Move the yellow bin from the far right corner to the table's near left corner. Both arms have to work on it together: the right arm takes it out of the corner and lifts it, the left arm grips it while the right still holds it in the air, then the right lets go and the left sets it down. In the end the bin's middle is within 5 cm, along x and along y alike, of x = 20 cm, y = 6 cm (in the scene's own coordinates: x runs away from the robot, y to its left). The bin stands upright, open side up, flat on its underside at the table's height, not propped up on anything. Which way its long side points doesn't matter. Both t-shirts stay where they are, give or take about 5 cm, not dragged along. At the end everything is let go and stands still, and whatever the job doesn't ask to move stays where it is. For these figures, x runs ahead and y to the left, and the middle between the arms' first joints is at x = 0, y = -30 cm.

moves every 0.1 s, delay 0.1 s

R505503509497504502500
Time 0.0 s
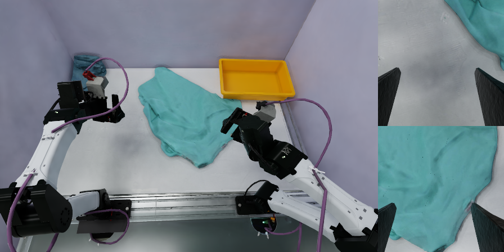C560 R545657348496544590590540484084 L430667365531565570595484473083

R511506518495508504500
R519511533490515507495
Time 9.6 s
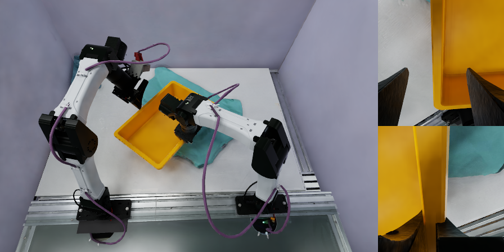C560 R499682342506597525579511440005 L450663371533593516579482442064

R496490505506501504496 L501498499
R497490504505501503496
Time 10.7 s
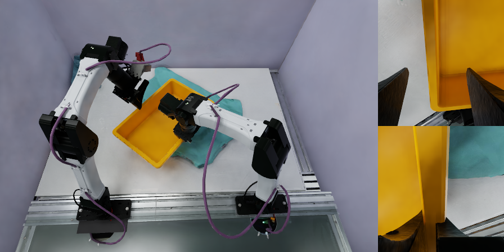C560 R498681343504596528579514440005 L451662371533593515578483440064

R501494500
R501494501
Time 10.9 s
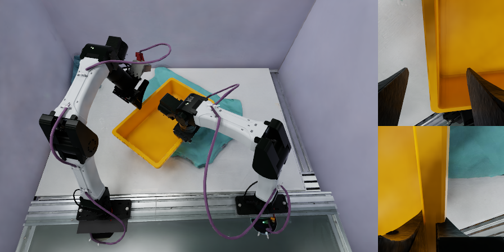C560 R498681343504596529579515441005 L451662371533593516578483440064

R501495501
R501495500
R501495500
R501495501
R501495500
R501495500
R501495500
R501495500
R501495500
R501495500
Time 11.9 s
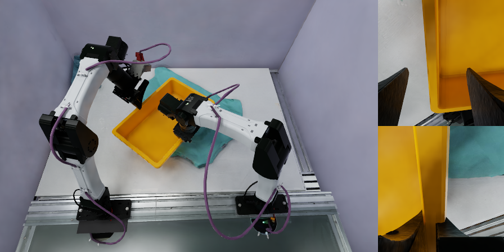C560 R498681343504596529579515440005 L451662371533593516578483440064

R501497500 L506509506
L512518512
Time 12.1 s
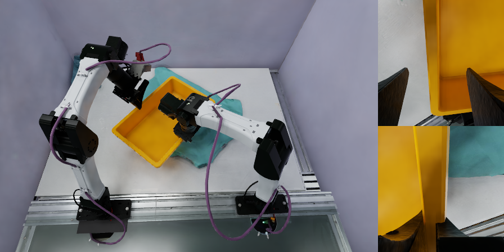C560 R498679344503595530578516440005 L451662371533593516578483440064

L519534516500500499495
R500502500 L524546518500499498495
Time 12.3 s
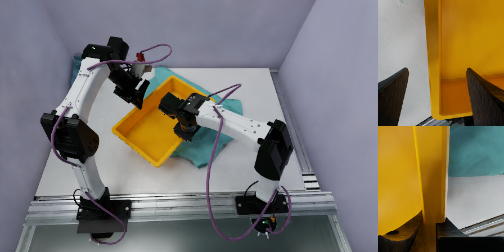C560 R498679344503595531578517440005 L452664372532593515578483440064

L521548513500498498489
L516543511501497498492
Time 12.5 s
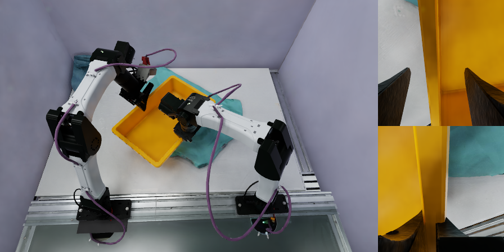C560 R498679344503595531578517440005 L455671373532594513577482439059

L511530510502497498482
L509520509503497498487
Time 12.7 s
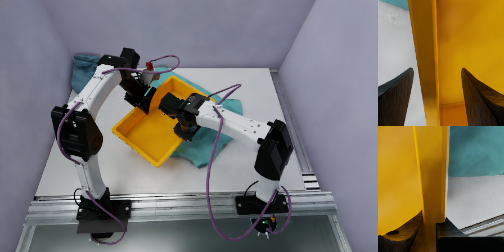C560 R498679344503595531578517440005 L456677374532594512577481439051

L507511507503497498491
L506508503
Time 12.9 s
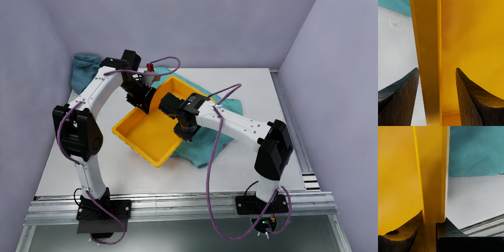C560 R498679344503595531578517440005 L457679375533593514577482439040

L505506501
L504504500
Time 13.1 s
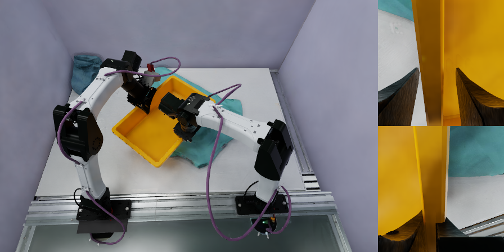C560 R498679344503595531578517440005 L457680376533593515577482439040

L504504499
L504504498
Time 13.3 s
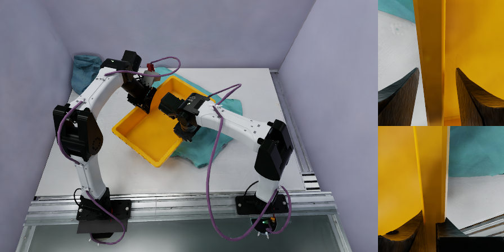C560 R498679344503595531578517440005 L457680376533593515578482439040

L504504498
L504504498
L504504498
L504504498
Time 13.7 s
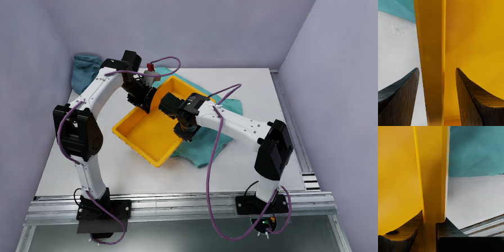C560 R498679344503595531578517440005 L457680376533593515578482440040

L503503498
L502501499
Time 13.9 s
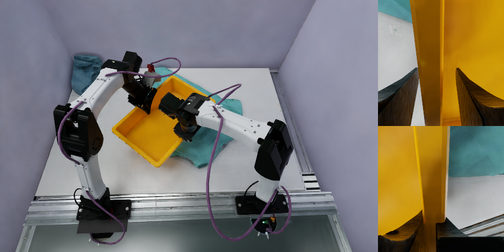C560 R498679344503595531578517440005 L458681376533593515578481440040

hold
L500498500
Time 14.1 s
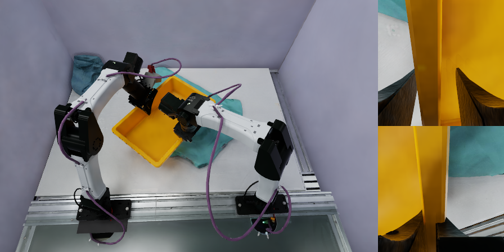C560 R498679344503595531578517440005 L458682376533593515578481441040

L500497500
L500497500
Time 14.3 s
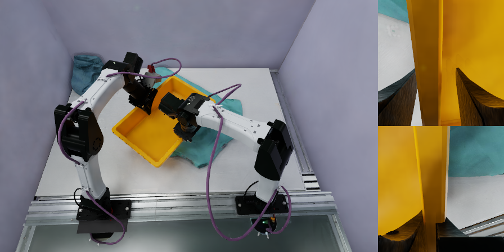C560 R498679344503595531578517440005 L458682376533593515578481441040

L500497500
L500497500
L500497500
L500497500
L500497500
L500497500
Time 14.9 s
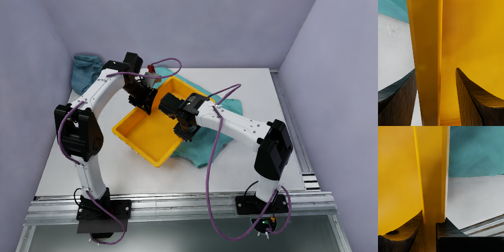C560 R498679344503595530578516440005 L458682376533593515579481441040

L500497500
L500497500
L500497500500500500460
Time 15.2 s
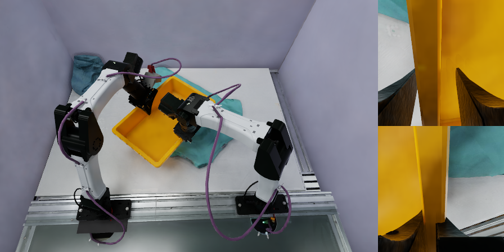C560 R498680344503595530578516440005 L458682376533593515579481441040

L500497500500500500460
L500497500501500500475
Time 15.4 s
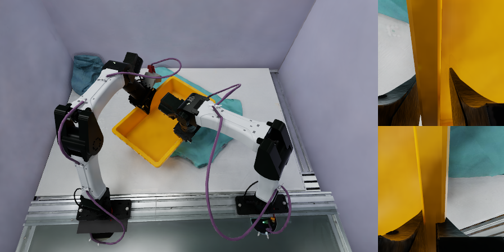C560 R498680344503595530578516440005 L458682376533593515578482440015

L500497500
L500497500
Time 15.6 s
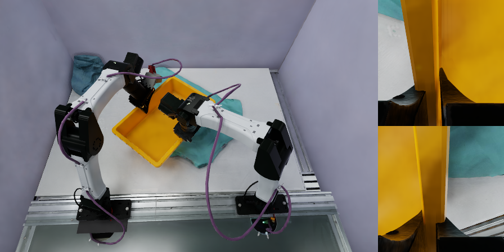C560 R498679344503595531578516440005 L458682376533593515578482440005

L500497500
L500497500
L500497500
L500497500
L500497500
L500497500
L500497500
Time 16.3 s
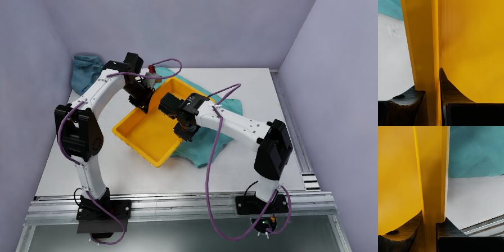C560 R498679344503595531579516440005 L458682376533593515578482440005

R500500500500500501540 L500497500
R500500500500500501540 L500497500
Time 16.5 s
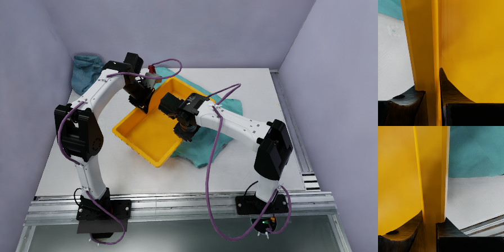C560 R498679344503595531579516440008 L458682375533593515578482440005

R500500499499500500533 L500497501
R502501498 L501496501
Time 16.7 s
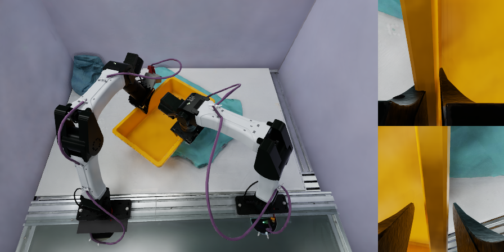C560 R498679344503595531578518440043 L458682375532594515579482442005

R502501498 L501496501
R504504496 L502496500
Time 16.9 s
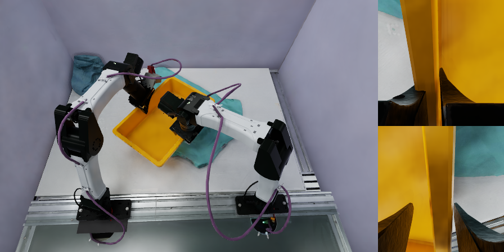C560 R497678345502595532578519440044 L458682375532594515580482442005

R505505496 L501496501
R506491491498499498519 L507492496498502496496
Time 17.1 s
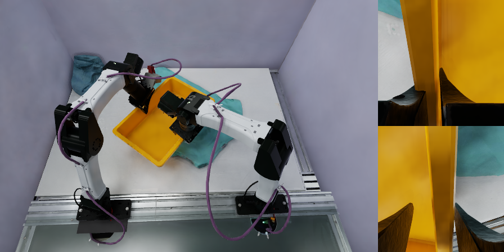C560 R497678345501595532578519440044 L458682375532594515580482442005

R506477486498499498519 L513489492496502493496
R514456481497499498519 L514488491495503492496
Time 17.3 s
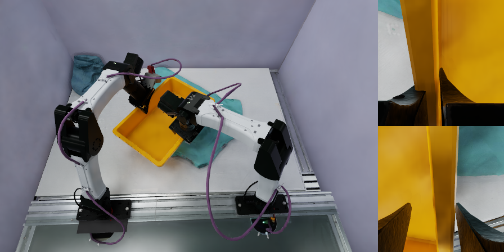C560 R496676345500595533578520440056 L458682375532594515580482443005

R524442476497500496506 L515487491495503491496
R551450479496500495509 L510488496497507492496
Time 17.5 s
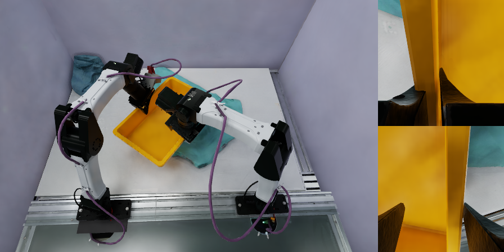C560 R495669344498594534577523441066 L459682374533593513580480444005

R574461482495500494506 L504490500498510493496
R586481485495500493509 L493493504498518495496
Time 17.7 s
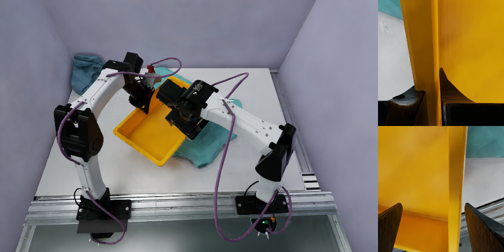C560 R498660342497594535577525441071 L459681374535593513579478443005

R584495490494499492506 L484497506498524496496
R563508489493496493509 L469504503496530497496
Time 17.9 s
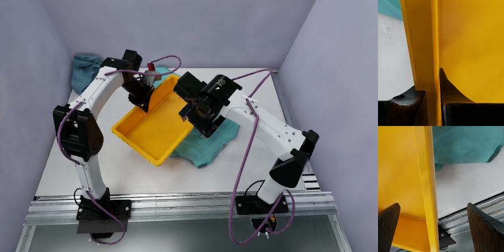C560 R511654343498593537574526438076 L459678375536592513576479438005

R543515489492494493506 L459510495495534498496
R524516489492493495500 L450512483494538498496
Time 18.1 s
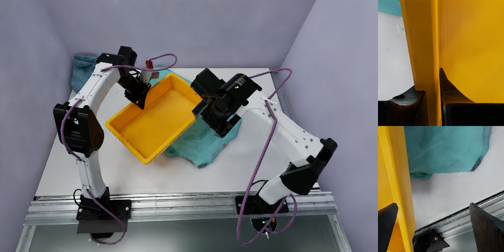C560 R521653343501593537574524437081 L453678378537592510570480431005

R513513489493494496500 L447510475494540497496
R507510489494495498500 L442510466494541496496
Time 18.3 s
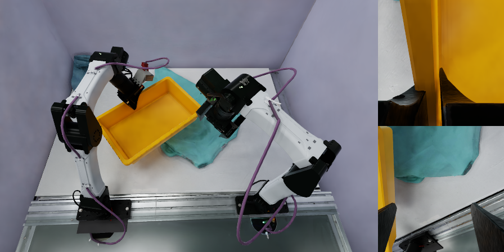C560 R524654343502594535576522438083 L444679378536593505560481422005

R506509490494496498500 L439511459493541495496
R506509490494496498500 L438514450492539494496
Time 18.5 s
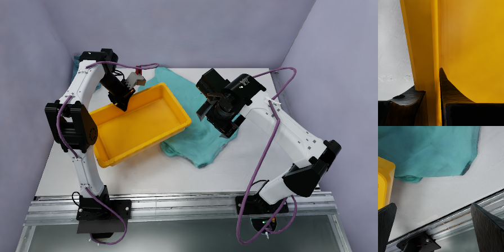C560 R524654343502594535576521439083 L433680375535594499547482414005

R506509490494496498500 L439513442492537495496
R506509490495497498500 L443514440495534495496
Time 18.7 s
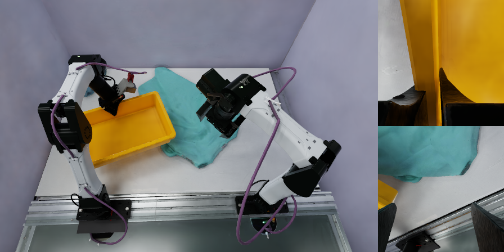C560 R524654343502594535577521439083 L422684370535593492535479409005

R506509490495497498500 L445513442498531497496
R506509490495497498500 L461523454499525497496
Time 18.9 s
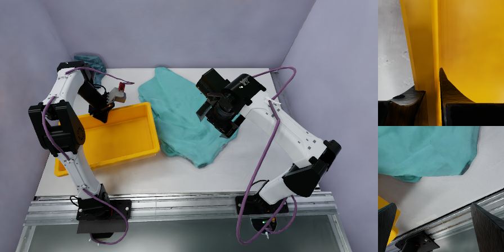C560 R524654343502594535577521440083 L413687363535593487524477405005

R506509491495497498500 L474535470500520498496
R506509491495497498500 L489540486500516498496
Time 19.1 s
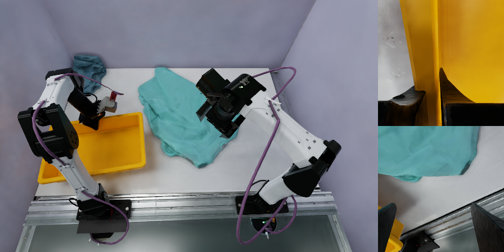C560 R524654343502594535577521440083 L405690356535593485516478404005

R506509491495497498500 L497540494500512498496
R506509491495498498500 L499533499500509498496
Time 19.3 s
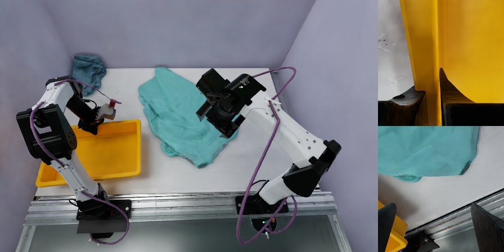C560 R524654343502594535577521440083 L403696355534593485511480403005

R506509491495498498500 L500531498499507498496
R505508492495498499500 L501528496497506498496
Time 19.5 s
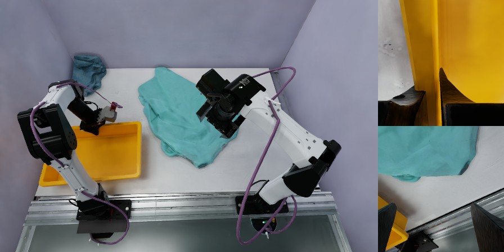C560 R524655342502594534577520440083 L403700357533594489509485402005

R505506492496498499500 L503528493496505498496
R505506492496498499500 L503523490494505497496
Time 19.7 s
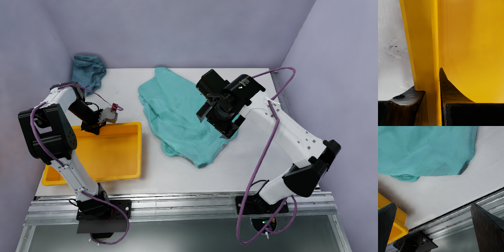C560 R524655342502594534577520440083 L402702358532594491509488401005

R505506493496498499500 L504518488493505497496
R505505493496498499500 L503514491493505497540
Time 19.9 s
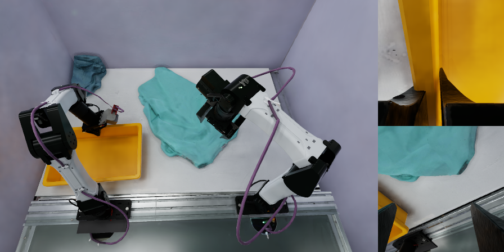C560 R524655342502594533578519440083 L402704358532594491508488401005

R505505493496499499500 L503514491494505497540
R505505493496499499500 L503514491493505497537
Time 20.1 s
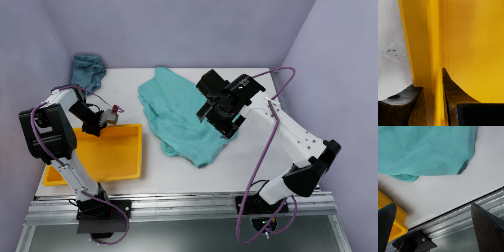C560 R524655342502594533578519440083 L402704358532594491509488401026

R505505493496499499500 L503513490493505497506
R505505493496499499500 L503513489493505497500
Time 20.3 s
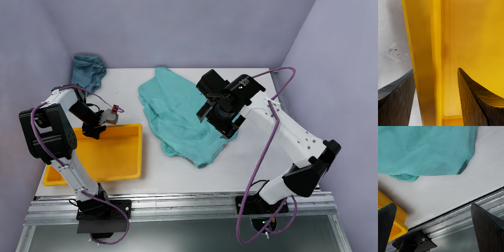C560 R524655342502594533578519440083 L402704358532594492509489401046

R505505493496499499500 L503513489493505497500
R505505493496499499500 L503513489493505497500
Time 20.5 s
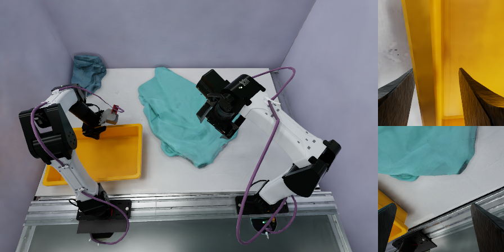C560 R524655342502594533578519440083 L402704358532595492509489401047

R505505493497499499500 L504513488492505497500
R504504494 L504513488492505497500
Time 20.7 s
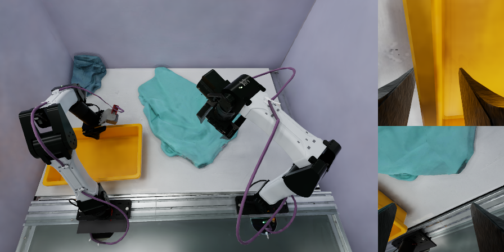C560 R525656341502595532578519440083 L402704358532595492508489401047

R502502496 L503512488493504497500
R501501498 L503508489494504497500
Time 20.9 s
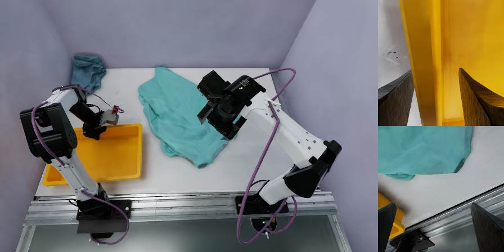C560 R525656341502595531578518440083 L402705358532594491508487401047

R501501498 L503507489494504497500
R501501498 L504507490494504497500
